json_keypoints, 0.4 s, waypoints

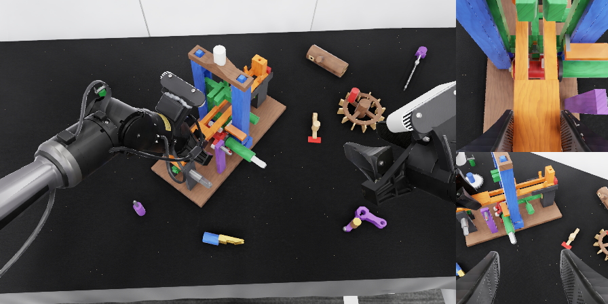R 224 -177 296, 67 41 -61, 51 -86 -2, 48. L 343 60 114, 38 -33 -86, -65 -76 0, 36. Camera 2 -3 704, 47 0 -88, -4 -100 -2
{"right": {"points": [142.8, -226.5, 369.0, 206.5, -147.7, 296.3, 241.0, -205.8, 295.1]}, "left": {"points": [297.0, 100.3, 217.7, 324.7, 39.3, 114.3, 360.9, 81.7, 114.1]}}

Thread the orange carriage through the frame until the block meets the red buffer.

{"right": {"points": [151.1, -222.2, 368.0, 218.8, -149.1, 296.2, 245.4, -193.7, 294.7]}, "left": {"points": [294.2, 102.8, 225.0, 316.9, 36.1, 121.6, 363.0, 89.9, 121.3]}}
